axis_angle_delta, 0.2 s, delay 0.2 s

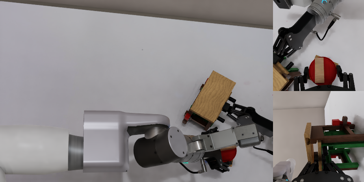R 499 -142 97, 33 94 0, 0 0 -100, 7. L 387 -147 99, 23 -60 -77, -94 -34 -1, 61. Camera 188 36 993, 33 5 -94, 16 -99 0

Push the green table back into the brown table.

right position: 0.0 0.0 0.0; rotation: 0.81 0.16 -0.57 0.2; gripper: 0.0
left position: 0.0 0.0 -0.9; rotation: -0.17 0.90 0.39 0.1; gripper: 2.0
